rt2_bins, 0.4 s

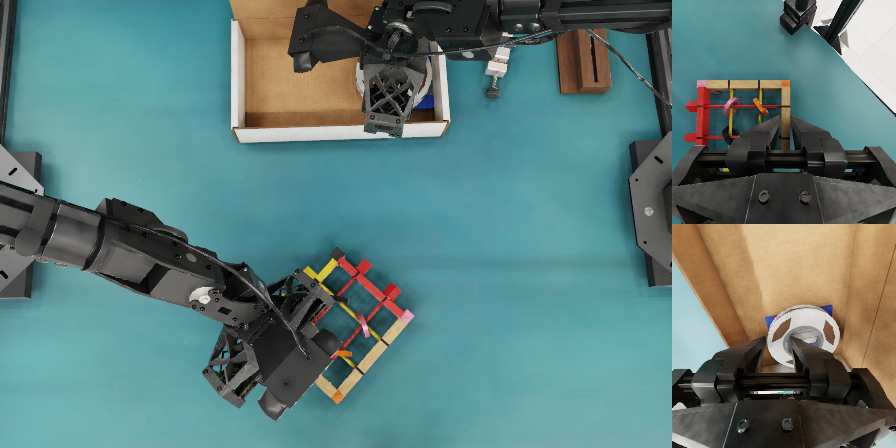R 160 -70 25, 1 1 -100, 98 -20 1, 33. L -175 46 41, -39 -41 -83, -73 68 1, 12. Camera -166 4 766, 21 0 -98, -2 -100 0

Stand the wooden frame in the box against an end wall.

0 126 125 162 128 130 128 125 128 129 148 129 128 128 255
